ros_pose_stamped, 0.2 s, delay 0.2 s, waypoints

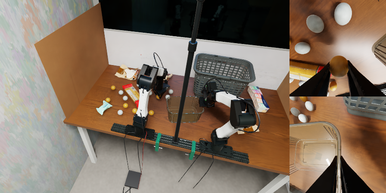R 281 -136 122, 46 25 -85, 27 -95 -13, 7. L 336 186 82, 6 1 -100, -62 -78 -5, 34. Camera -691 41 1022, 71 18 -68, 25 -97 0
right_pose: {position: {x: 0.2811, y: -0.1362, z: 0.1222}, orientation: {x: -0.955, y: -0.116, z: -0.254, w: 0.099}}
right_gripper: {position: 0.0070}
left_pose: {position: {x: 0.3361, y: 0.1864, z: 0.0821}, orientation: {x: -0.943, y: 0.330, z: -0.028, w: 0.016}}
left_gripper: {position: 0.0337}

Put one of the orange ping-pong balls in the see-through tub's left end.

right_pose: {position: {x: 0.2793, y: -0.1371, z: 0.1184}, orientation: {x: -0.957, y: -0.113, z: -0.251, w: 0.095}}
right_gripper: {position: 0.0000}
left_pose: {position: {x: 0.3279, y: 0.1603, z: 0.1444}, orientation: {x: -0.932, y: 0.359, z: -0.035, w: 0.041}}
left_gripper: {position: 0.0267}
